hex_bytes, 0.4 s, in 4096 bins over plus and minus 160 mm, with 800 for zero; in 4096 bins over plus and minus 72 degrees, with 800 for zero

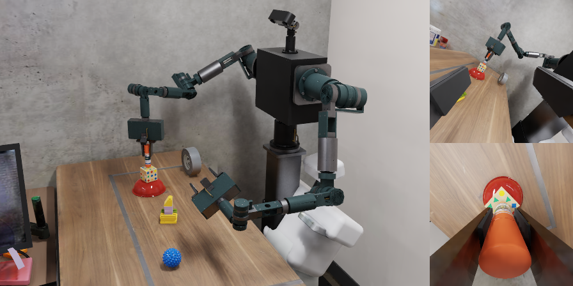R -302 732 1871, 0 100 0, -98 0 17, 25. L -45 678 1478, -43 -14 89, 77 -57 29, 80. Camera 914, 0 34 94, 100 0 0

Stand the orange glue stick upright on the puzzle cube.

82B804848800800800E04800800800800800800029
